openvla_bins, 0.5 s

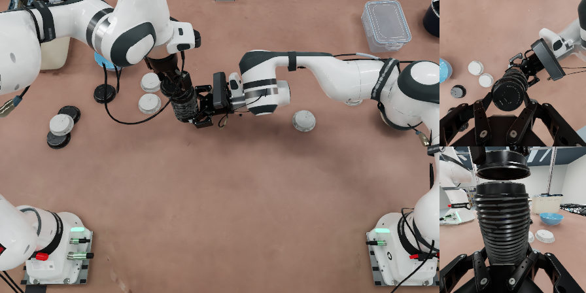R -124 -127 1074, -96 11 25, -1 -93 37, 84. L -139 -182 935, 6 37 93, 81 53 -26, 78. Camera 1034, -1 -36 -93

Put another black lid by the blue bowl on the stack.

128 128 128 128 128 128 210 139 133 131 128 126 126 108
